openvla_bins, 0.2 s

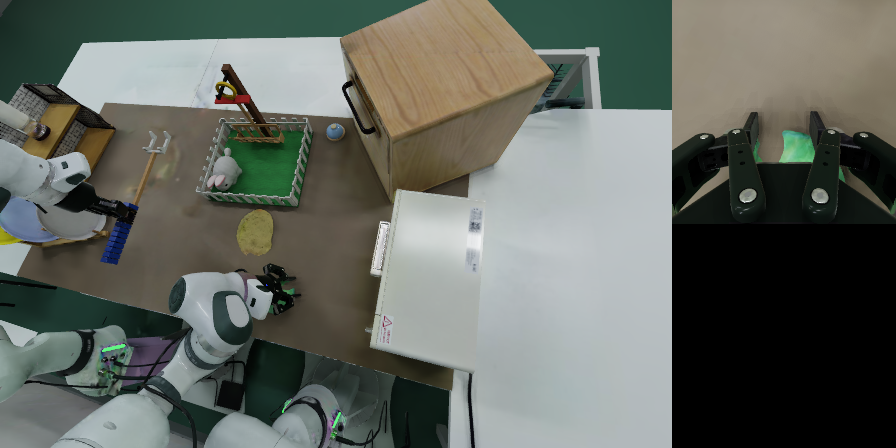R -125 188 816, 54 14 83, 32 88 -36, 50. L -577 -21 752, 18 33 93, 97 9 -22, 21. Camera 810, -18 -33 -93

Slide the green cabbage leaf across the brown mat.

119 131 129 128 127 127 144 128 128 128 128 128 128 0
